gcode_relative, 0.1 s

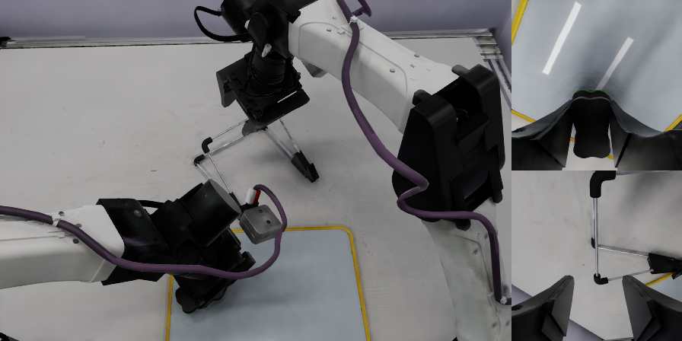R 405 9 139, 32 11 -94, -78 -53 -33, 50. L 161 56 34, 25 -39 -89, -84 -54 0, 35. Camera -115 -2 715, 58 -1 -82, -3 -100 -1

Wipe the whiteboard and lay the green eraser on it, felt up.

T1 G91 G1 X3.1 Y0.4 Z-7.9 A0.0 B0.0 C0.0 S36.1
T2 G91 G1 X0.2 Y-0.4 Z7.6 A0.0 B0.0 C0.0 S52.4
